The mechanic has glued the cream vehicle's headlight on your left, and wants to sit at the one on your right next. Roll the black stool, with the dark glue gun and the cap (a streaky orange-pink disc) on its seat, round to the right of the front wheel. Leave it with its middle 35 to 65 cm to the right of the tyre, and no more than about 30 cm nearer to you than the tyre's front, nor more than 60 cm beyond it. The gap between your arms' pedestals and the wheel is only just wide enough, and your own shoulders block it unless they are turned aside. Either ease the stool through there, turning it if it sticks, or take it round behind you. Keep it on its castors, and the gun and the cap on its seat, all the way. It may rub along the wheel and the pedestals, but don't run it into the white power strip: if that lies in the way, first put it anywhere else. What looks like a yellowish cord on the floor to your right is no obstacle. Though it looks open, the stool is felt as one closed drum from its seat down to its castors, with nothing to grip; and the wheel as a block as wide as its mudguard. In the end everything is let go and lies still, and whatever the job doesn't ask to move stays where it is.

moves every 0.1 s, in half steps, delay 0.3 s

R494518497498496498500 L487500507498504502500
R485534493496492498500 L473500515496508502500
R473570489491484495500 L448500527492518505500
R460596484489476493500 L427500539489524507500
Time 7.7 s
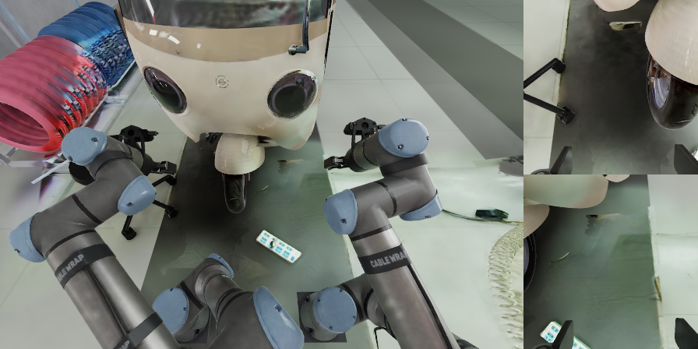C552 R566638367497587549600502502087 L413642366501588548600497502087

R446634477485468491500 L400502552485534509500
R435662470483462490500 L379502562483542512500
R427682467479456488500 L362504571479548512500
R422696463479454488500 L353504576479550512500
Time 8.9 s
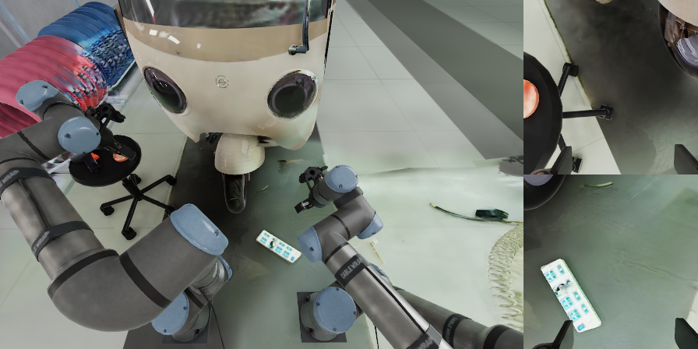C552 R545691358492596527590495544087 L374643386507596527590505456087

R422706459477452486500 L345506581477554512500
R422706459477450486500 L345506581477554512500
R428690461479454486500 L359506576479550512500
R434676464481458488500 L370506569481546512500
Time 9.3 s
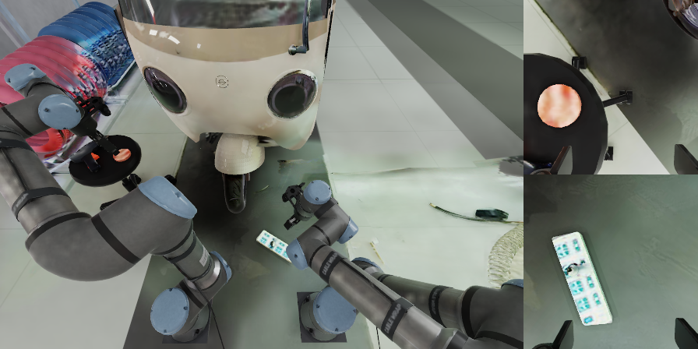C552 R535716354493598516578495562087 L355643396506599516578505437087

R445646469483464490500 L391504559483538510500
R453624474485470491500 L408504549487532509500
R466592479489478493500 L431504537489524507500
R474568484491484495500 L450504527492518505500
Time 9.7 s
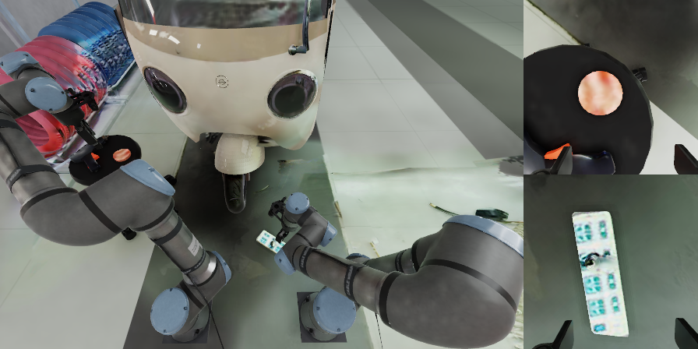C552 R526739350497600506565497576087 L338644405503600506563503422087

R483544490496490496500 L469502517494512503500
R489526493498494498500 L483502510496506500500
R494514497 L490502505
R498508498 L496502504
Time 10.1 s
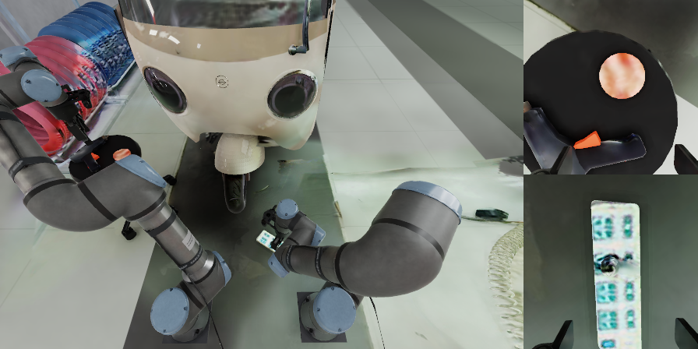C552 R521751347500600501556499583087 L329644410500600501553501415087

hold
hold
hold
hold
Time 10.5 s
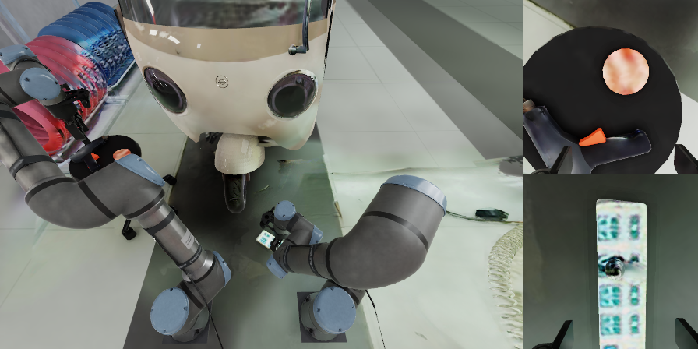C552 R520754347500600500555500584087 L327644411500600500552500415087

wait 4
R498514500
R496528500
R494556501
R492580501
R494598501
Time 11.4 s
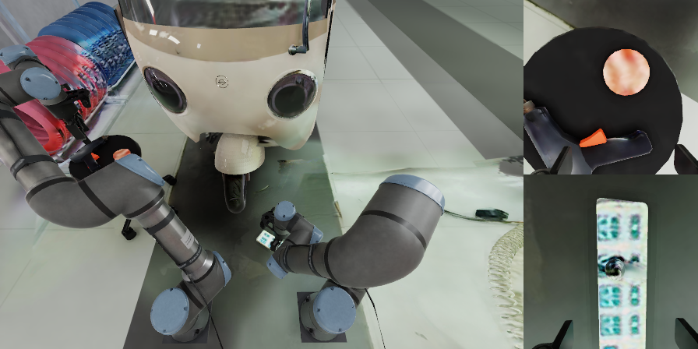C552 R520755347500600500555500584087 L327644411500600500552499414087

R496610500
R498604500
R500596500
R500578498
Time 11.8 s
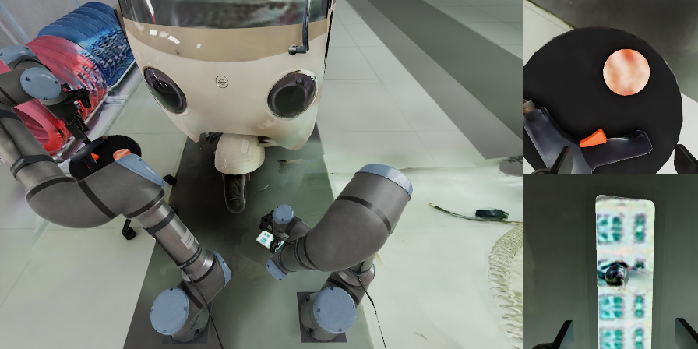C552 R520763347500600500555500584087 L327644411500600500552499414087

R500562498
R500546500
R500532500
R500522502
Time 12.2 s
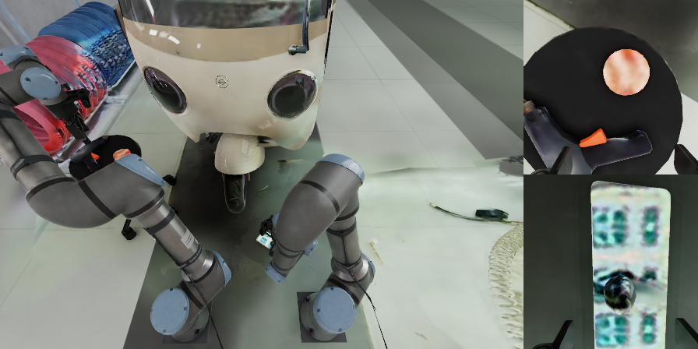C552 R519775347500600500555500584087 L327644411500600500552499414087

R500514502
R498506502500500500460
R498502502500500500460
R498496500500500500460
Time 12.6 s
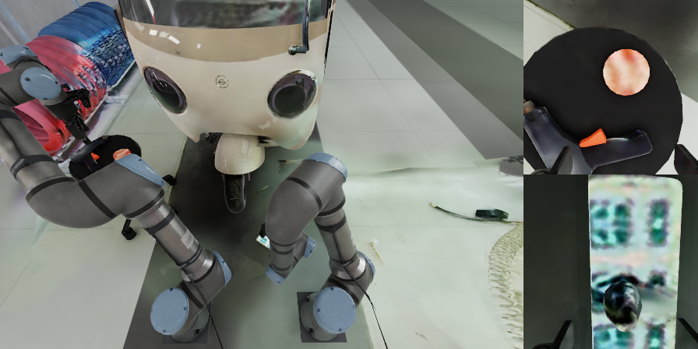C552 R520779347500600500555500584087 L327644411500600499552499414087

R500494500
R500494500500500500460
R498494500500500502460
R498496500500500502460
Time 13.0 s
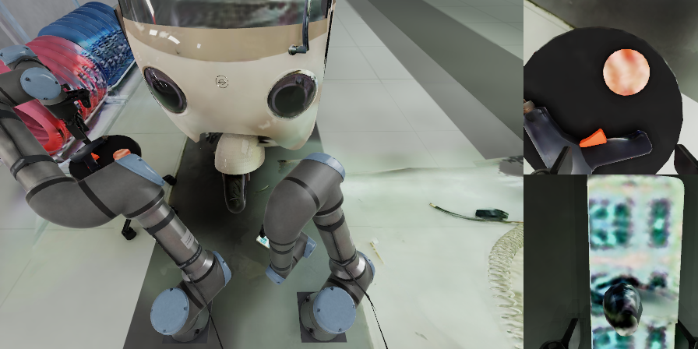C552 R520780347500600500555500584073 L327644411500600499552499414087

R498498500500500502460
R498498502
hold
hold
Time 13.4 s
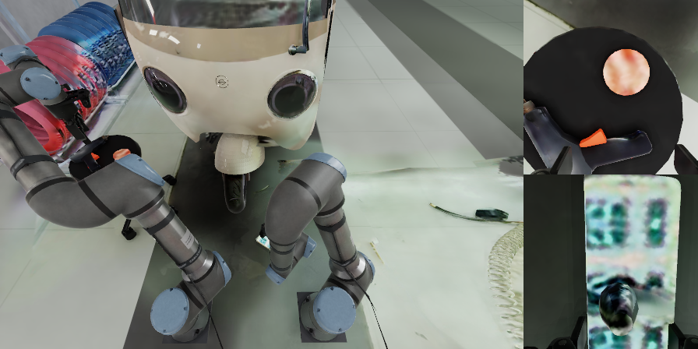C552 R520779346500600500554500584068 L327644411500600499552499414087

R500480502
R500464502
R504430502
R510404503
R545388512
R582380520
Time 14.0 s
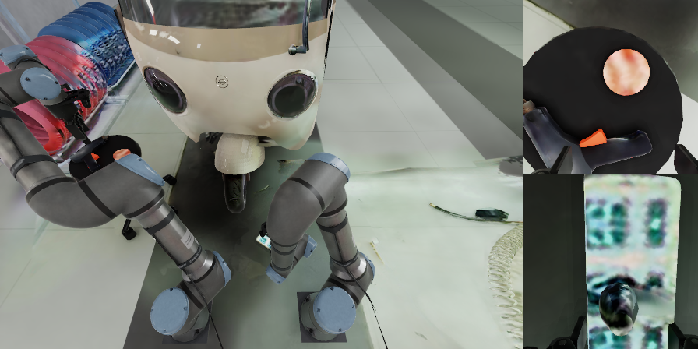C552 R519777347500600500554500584068 L327644411500600499552499414087

R625404530500512500490
R658430537500522500490
R680458537500534500490
R690476538500540500490
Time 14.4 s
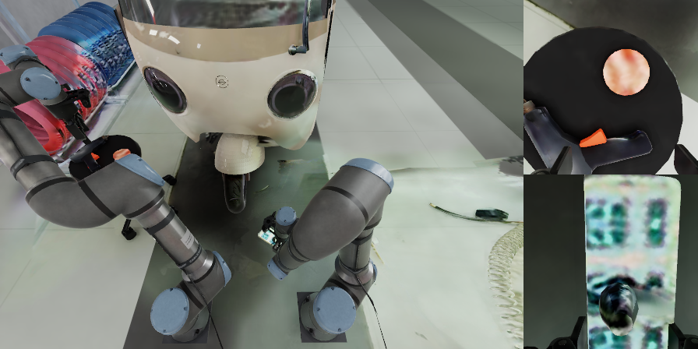C552 R524765348500600500555500584068 L327644411500600500552499414087

R698488531500546500490
R701494525500548500490
R704496515500550500490
R707498504500550500490
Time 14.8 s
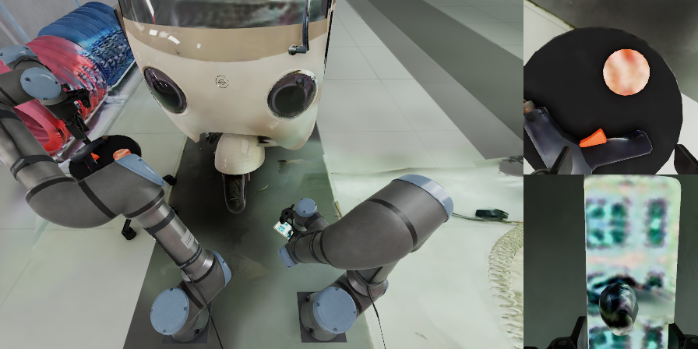C552 R544759353500600500564500577068 L327644411500600500552499414087

R707500496500550500490
R708500490500550500490
R708500486500550500490
R707500482500550500490
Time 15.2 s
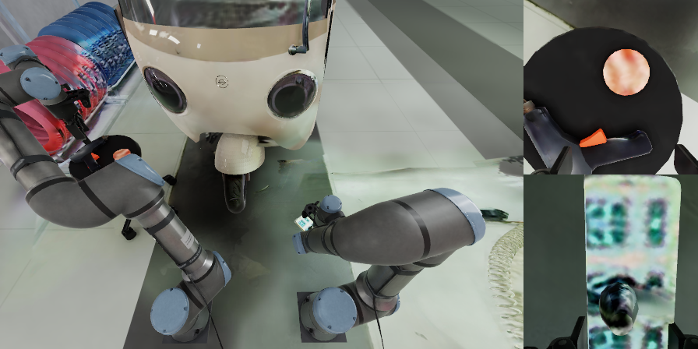C552 R569758355500600500578500562068 L327644411500600500552499414087

R707500478500550500490
R707500476500552500490
R706500472500552500490
R706500472500552500490
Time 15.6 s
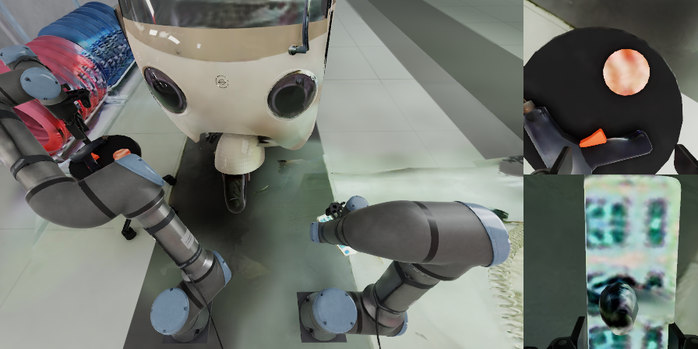C552 R594758354500600500590500544068 L327644411500600500552499414087

R706500470500550500490
R706500468500550500490
R706500466500550500490
R708500466500550500490
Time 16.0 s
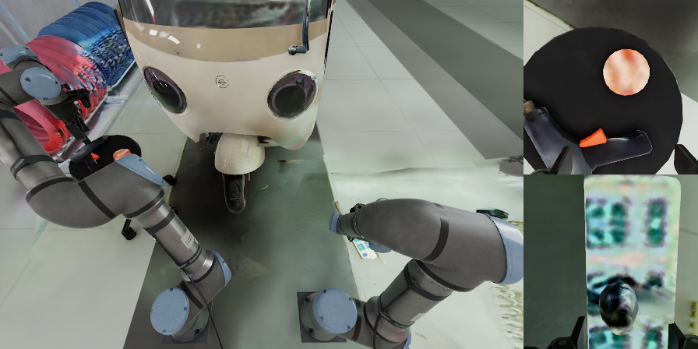C552 R618758351500600500597500524068 L327644411500600500552499414087

R704514464500542500490
R700528465500534500490
R668558470500522500490
R634582475500514500490
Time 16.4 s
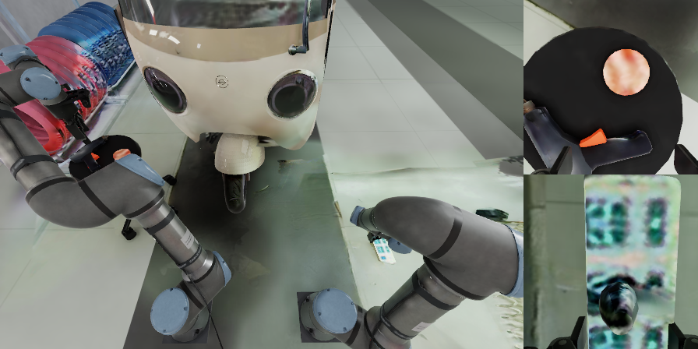C552 R643758348500600500600500503068 L327644411500600500552499414087

R591594483500508500490
R557598491
R532588495
R518576498
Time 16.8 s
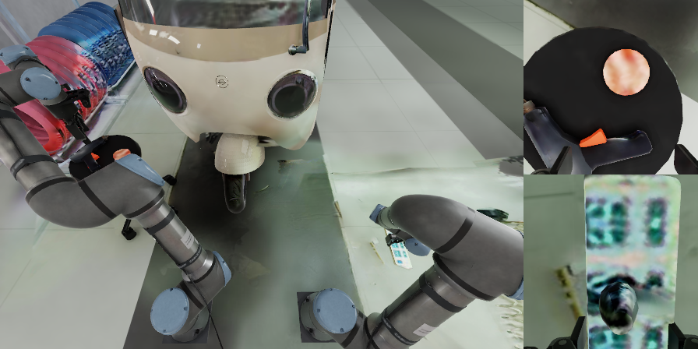C552 R664764344500600500600500492068 L327644411500600500552499414087

R508558499
R504544500
R502528500
R502516500
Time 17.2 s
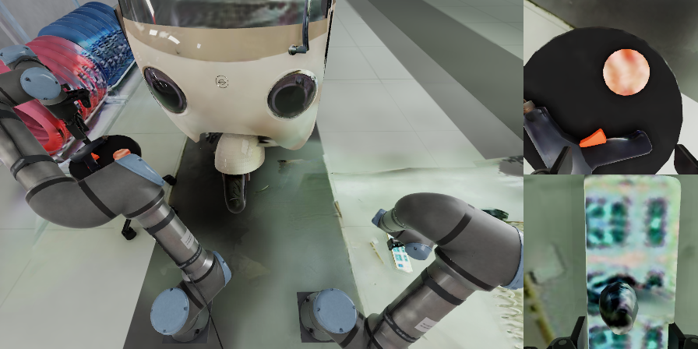C552 R669775343500600500600500491068 L327644411500600500552499414087

R502508500
R502504500
hold
hold
